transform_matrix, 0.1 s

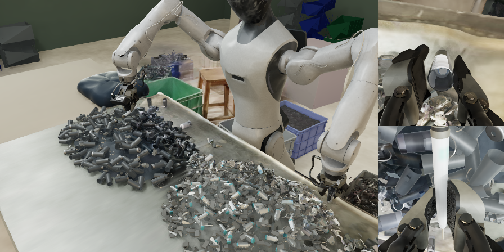R 454 -349 123, 3 2 -100, 47 -88 0, 11. L 190 522 38, -34 -3 -94, -10 99 0, 23. Camera 1087 793 761, -57 -65 -49, -75 66 0
right matrix: 0.880 0.475 0.030 0.454 0.474 -0.880 0.018 -0.349 0.035 -0.002 -0.999 0.123; gripper: 0.011
left matrix: -0.935 -0.101 -0.339 0.190 -0.096 0.995 -0.033 0.522 0.341 0.002 -0.940 0.038; gripper: 0.023

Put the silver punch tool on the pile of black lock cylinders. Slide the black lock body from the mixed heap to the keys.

right matrix: 0.854 0.520 0.028 0.464 0.519 -0.854 0.021 -0.348 0.035 -0.003 -0.999 0.122; gripper: 0.000
left matrix: -0.935 -0.101 -0.340 0.190 -0.096 0.995 -0.033 0.522 0.342 0.002 -0.940 0.038; gripper: 0.000
